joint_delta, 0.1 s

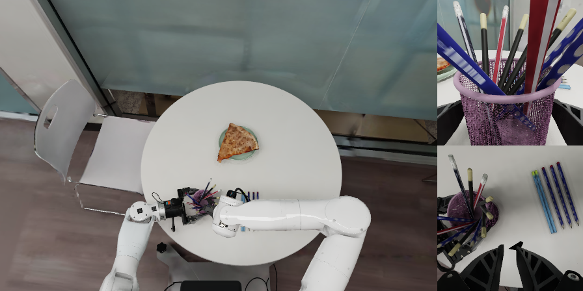R joints 0 -56 -9 -123 163 -20 -78, 338 -16 184, 27 9 -96, -31 -93 -17, 18. L joints 78 -68 -74 -62 -18 -17 -70, 417 64 52, 23 -96 -16, -97 -24 0, 86. Camera 43 -29 1296, 46 2 -89, 1 -100 -2

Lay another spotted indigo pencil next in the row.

R487397507509469334496501 L500500500500500500500459
